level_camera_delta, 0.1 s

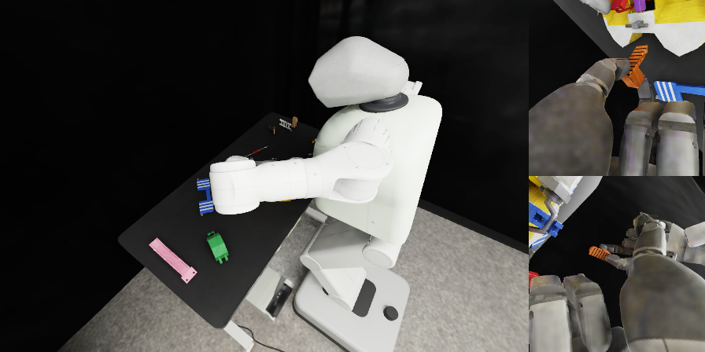R -49 812 715, -77 40 -50, 50 -11 -86, 92, tips -62 -46 199, -62 -158 197, -24 -79 96, -4 -83 91, 16 -88 80. L -154 782 718, 22 75 62, -87 44 -23, 18, tips -42 81 195, -42 108 195, -25 76 100, -5 79 94, 14 82 85. Camera 935, 0 74 67, 100 0 0

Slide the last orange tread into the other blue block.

R500500500500500500503t500500500i500501500r500500500l500500500 L513505502497505500482t500500500i500500500r500500500
